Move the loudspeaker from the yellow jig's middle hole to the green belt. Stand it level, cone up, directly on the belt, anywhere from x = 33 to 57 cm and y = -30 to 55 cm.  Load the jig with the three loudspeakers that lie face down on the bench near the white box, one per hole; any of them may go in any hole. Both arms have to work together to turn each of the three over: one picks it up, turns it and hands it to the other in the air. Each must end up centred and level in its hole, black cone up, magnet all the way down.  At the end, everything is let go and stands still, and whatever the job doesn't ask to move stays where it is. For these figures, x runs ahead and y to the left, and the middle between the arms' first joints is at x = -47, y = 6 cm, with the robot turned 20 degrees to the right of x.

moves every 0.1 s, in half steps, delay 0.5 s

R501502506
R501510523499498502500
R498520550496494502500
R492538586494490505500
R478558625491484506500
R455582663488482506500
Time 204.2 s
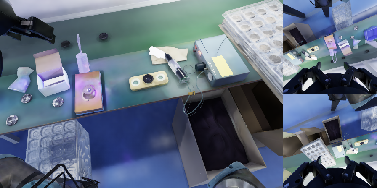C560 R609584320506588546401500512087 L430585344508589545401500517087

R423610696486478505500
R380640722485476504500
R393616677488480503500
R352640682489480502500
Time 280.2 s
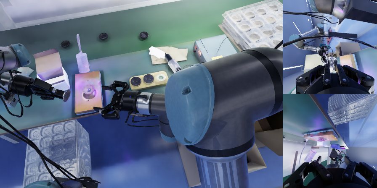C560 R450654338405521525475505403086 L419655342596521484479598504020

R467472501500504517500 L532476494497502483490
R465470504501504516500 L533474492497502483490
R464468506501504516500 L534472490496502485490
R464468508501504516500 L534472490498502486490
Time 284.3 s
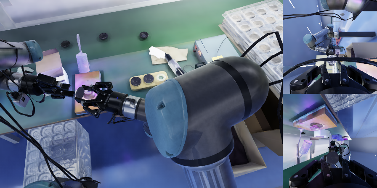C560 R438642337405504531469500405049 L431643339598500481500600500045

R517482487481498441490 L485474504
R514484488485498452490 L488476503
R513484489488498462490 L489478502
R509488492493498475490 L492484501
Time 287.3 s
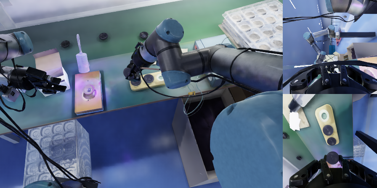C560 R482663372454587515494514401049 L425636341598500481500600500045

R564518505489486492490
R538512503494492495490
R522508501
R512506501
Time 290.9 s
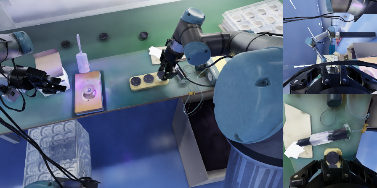C560 R517680380472596494521500402049 L425636341598500481500600500045

R498508499506500468490
R498506499505500469490
R498506499505500476490
R498504499502500484490
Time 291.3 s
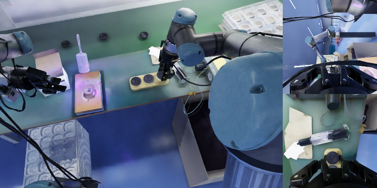C560 R516680380482598496521500402049 L425636341598500481500600500045

R498502499502500491490
hold
hold
hold
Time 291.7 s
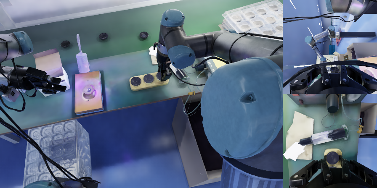C560 R516681380495600499521500402049 L425636341598500481500600500045

hold
hold
hold
hold
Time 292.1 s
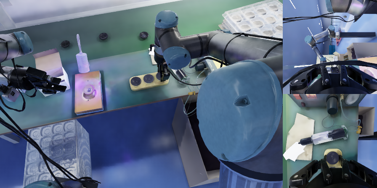C560 R516681380500600500521500402049 L425636341598500481500600500045

R500500500500500500538
R500500500500500500538
R500500500500500500538
R500500500500500500538
R500488500500500500534
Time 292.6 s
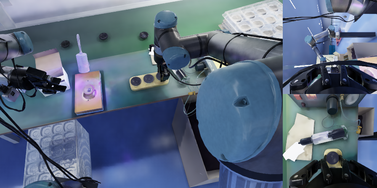C560 R516682380500600500521500402049 L425636341598500481500600500045

R500478500500500500517
R498466499
R497456500
R493452500
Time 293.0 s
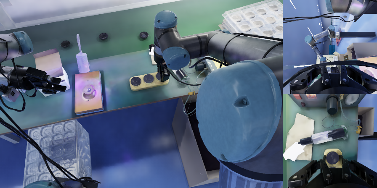C560 R516682380500600500521500402061 L425636341598500481500600500045

R488452499
R486452499
R481452499
R480454497
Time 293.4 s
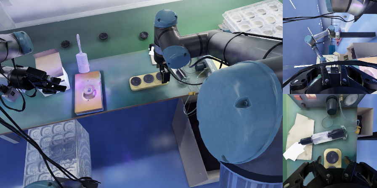C560 R516680380500600499521499402086 L425636341598500481500600500045

R478454496
R476456495
R475456497
R475456497
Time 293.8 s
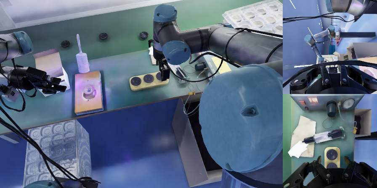C560 R515675380500600499521499402086 L425636341598500481500600500045

R475456497
R475456497
R475456497
R482466497
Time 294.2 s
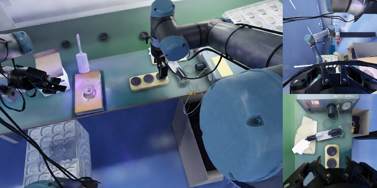C560 R512670379500600499521499402086 L425636341598500481500600500045

R487474498
R493484500
R496488499
R497492500
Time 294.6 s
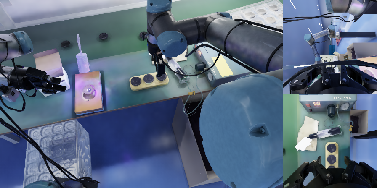C560 R509665379500600499521499402086 L425636341598500481500600500045

R499494502
R499494502
hold
hold
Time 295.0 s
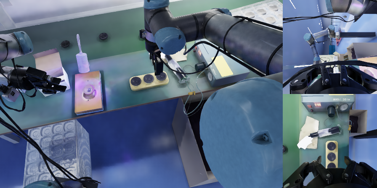C560 R508663378500600499521499402086 L425636341598500481500600500045

hold
hold
hold
hold
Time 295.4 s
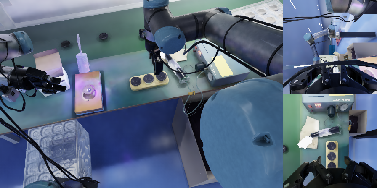C560 R507662378500600500521500402086 L425636341598500481500600500045

hold
hold
hold
hold
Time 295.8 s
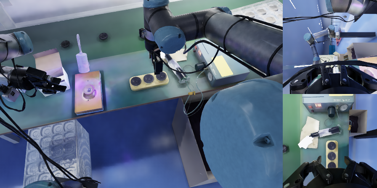C560 R507661378500600500521500402086 L425636341598500481500600500045

hold
hold
hold
hold
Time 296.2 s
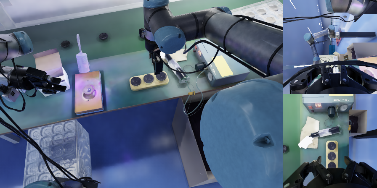C560 R507661378500600500521500402086 L425636341598500481500600500045

hold
hold
hold
hold
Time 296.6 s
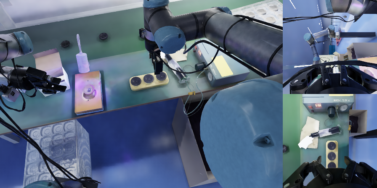C560 R507661378500600500521500402086 L425636341598500481500600500044

done
